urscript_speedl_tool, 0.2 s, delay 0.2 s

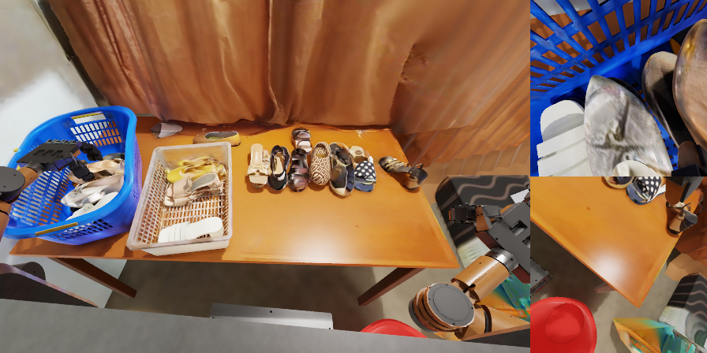R 571 545 310, 2 83 56, -100 -2 6, 150, tips -94 -46 167, -184 -207 115, -161 -231 111, -37 -90 43, -19 -109 35. L -708 691 602, 19 98 -6, -58 16 80, 98, tips -94 63 158, -138 167 149, -114 187 147, -36 90 43, -18 109 35. Base. Head 4 50. Camera 797, -1 77 64, 100 1 0

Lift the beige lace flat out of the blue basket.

speedl(in_tool([0.000, 0.000, 0.000, 0.00, 0.00, 0.00]), a=5) # right
rq_move(0) # right
set_thumb([0.000, 0.000, 0.000]) # right
set_index([0.000, 0.000, 0.000]) # right
set_middle([0.000, 0.000, 0.000]) # right
set_ring([0.000, 0.000, 0.000]) # right
set_little([0.000, 0.000, 0.000]) # right
speedl(in_tool([-0.012, 0.020, -0.001, 0.13, 0.06, -0.04]), a=5) # left
rq_move(196) # left
set_thumb([0.023, -0.017, 0.009]) # left
set_index([0.019, -0.038, -0.042]) # left
set_middle([0.027, -0.059, -0.059]) # left
set_ring([0.000, 0.000, 0.000]) # left
set_little([0.000, 0.000, 0.000]) # left
set_base([0.000, 0.000, 0.00])
set_head([0.00, 0.00])
